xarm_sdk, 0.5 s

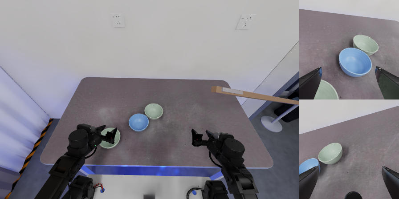R 239 -247 237, 90 28 -34, 15 -92 -36, 89. L 253 210 214, 83 -41 -37, -33 -90 28, 75. Camera -74 11 822, 66 0 -75, 2 -100 2
right.set_servo_cartesian([238.5, -246.8, 237.0, -133.4, -59.9, -33.2])
right.set_gripper_position(850)
left.set_servo_cartesian([253.4, 209.9, 213.8, 143.5, -62.3, 13.4])
left.set_gripper_position(718)

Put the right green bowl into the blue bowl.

left.set_servo_cartesian([308.4, 174.2, 189.9, 150.6, -55.4, 5.3])
left.set_gripper_position(614)
